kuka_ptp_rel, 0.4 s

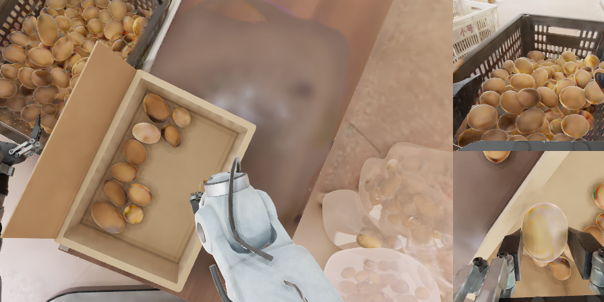R joints -84 -66 41 119 -18 44 -12, 368 -216 220, 5 4 -100, -26 97 3, 41. L joints 77 -78 -31 -114 -11 24 6, 543 207 103, 95 -16 -27, -16 -99 0, 101. Camera 437 -155 1000, 2 -12 -99, 0 -99 12

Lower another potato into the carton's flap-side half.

R: PTP_REL {A1 -8.30, A2 -7.17, A3 5.42, A4 -2.10, A5 -5.73, A6 -3.71, A7 5.27}
R: GRIP(29.5)
